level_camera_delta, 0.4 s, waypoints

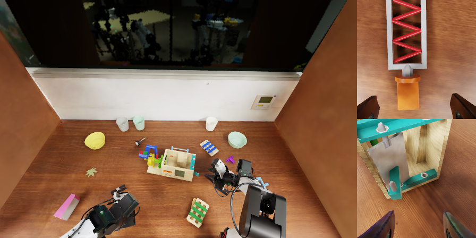R 180 797 371, -71 52 48, 57 3 82, 40. L -215 834 175, -1 96 27, 98 -4 17, 63. Camera 886, 2 73 69, 100 -3 0

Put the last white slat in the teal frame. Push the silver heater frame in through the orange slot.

R534507483482535517501 L494500504503500504501
